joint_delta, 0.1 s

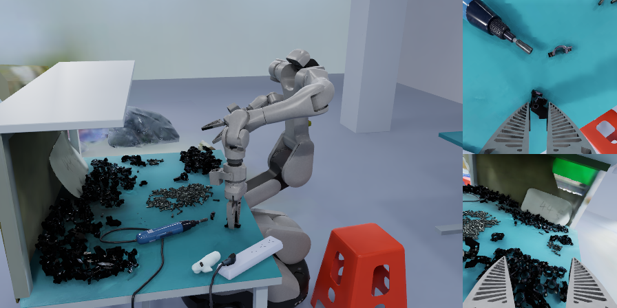R joints -156 5 5 -167 -20 -25 17, 352 -256 154, 91 1 -41, 14 -95 28, 119. L joints -13 71 113 -95 -40 64 -48, 479 431 25, 1 0 -100, -71 -71 0, 33. Camera 987 1732 810, -34 -88 -34, -93 36 0

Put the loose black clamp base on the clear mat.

L501498500503500499499517
